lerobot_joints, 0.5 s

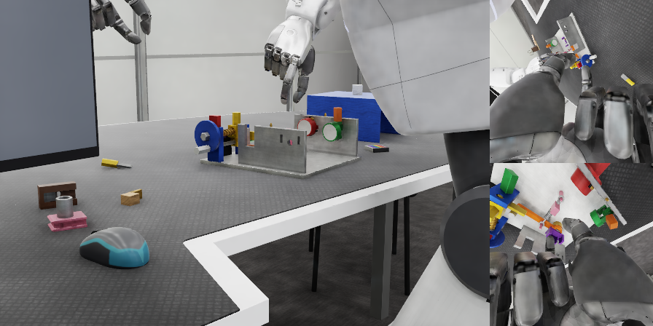R joints 128 -14 -68 91 -106 -39 28, 402 -73 132, 16 2 -99, 6 -100 -1, 31, tips -52 -77 196, -49 -115 196, -28 -79 94, -8 -80 88, 11 -86 81. L joints 85 -78 13 89 -68 51 -1, 413 305 264, -43 -50 -75, 87 0 -50, 17, tips -47 85 188, -46 111 189, -26 85 90, -5 87 85, 13 92 75. Camera -397 926 251, 67 -72 -20, -73 -68 0
{"right_j1.pos": 127.6, "right_j2.pos": -13.7, "right_j3.pos": -67.9, "right_j4.pos": 90.7, "right_j5.pos": -105.6, "right_j6.pos": -38.6, "right_j7.pos": 27.7, "right_grip.pos": 32, "right_thumb_x.pos": -52.3, "right_thumb_y.pos": -76.7, "right_thumb_z.pos": 196.2, "right_index_x.pos": -49.2, "right_index_y.pos": -114.8, "right_index_z.pos": 196.0, "right_middle_x.pos": -28.1, "right_middle_y.pos": -78.8, "right_middle_z.pos": 94.2, "right_ring_x.pos": -7.5, "right_ring_y.pos": -80.3, "right_ring_z.pos": 88.3, "right_little_x.pos": 11.3, "right_little_y.pos": -86.3, "right_little_z.pos": 80.9, "left_j1.pos": 85.1, "left_j2.pos": -77.7, "left_j3.pos": 13.1, "left_j4.pos": 89.0, "left_j5.pos": -68.1, "left_j6.pos": 51.4, "left_j7.pos": -1.1, "left_grip.pos": 18, "left_thumb_x.pos": -46.8, "left_thumb_y.pos": 85.3, "left_thumb_z.pos": 188.2, "left_index_x.pos": -45.7, "left_index_y.pos": 111.3, "left_index_z.pos": 189.0, "left_middle_x.pos": -26.5, "left_middle_y.pos": 84.6, "left_middle_z.pos": 90.3, "left_ring_x.pos": -5.0, "left_ring_y.pos": 87.1, "left_ring_z.pos": 84.7, "left_little_x.pos": 12.7, "left_little_y.pos": 92.3, "left_little_z.pos": 75.1}

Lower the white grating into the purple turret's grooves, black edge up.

{"right_j1.pos": 129.9, "right_j2.pos": -19.5, "right_j3.pos": -72.3, "right_j4.pos": 94.4, "right_j5.pos": -102.3, "right_j6.pos": -39.1, "right_j7.pos": 22.3, "right_grip.pos": 34, "right_thumb_x.pos": -52.0, "right_thumb_y.pos": -77.3, "right_thumb_z.pos": 196.0, "right_index_x.pos": -49.0, "right_index_y.pos": -114.3, "right_index_z.pos": 195.8, "right_middle_x.pos": -28.1, "right_middle_y.pos": -78.7, "right_middle_z.pos": 94.4, "right_ring_x.pos": -7.5, "right_ring_y.pos": -80.3, "right_ring_z.pos": 88.3, "right_little_x.pos": 11.3, "right_little_y.pos": -86.3, "right_little_z.pos": 80.9, "left_j1.pos": 85.1, "left_j2.pos": -77.7, "left_j3.pos": 13.1, "left_j4.pos": 89.0, "left_j5.pos": -68.1, "left_j6.pos": 51.4, "left_j7.pos": -1.1, "left_grip.pos": 20, "left_thumb_x.pos": -46.9, "left_thumb_y.pos": 85.4, "left_thumb_z.pos": 188.2, "left_index_x.pos": -45.5, "left_index_y.pos": 110.9, "left_index_z.pos": 188.9, "left_middle_x.pos": -26.5, "left_middle_y.pos": 84.6, "left_middle_z.pos": 90.3, "left_ring_x.pos": -5.0, "left_ring_y.pos": 87.1, "left_ring_z.pos": 84.7, "left_little_x.pos": 12.7, "left_little_y.pos": 92.3, "left_little_z.pos": 75.1}
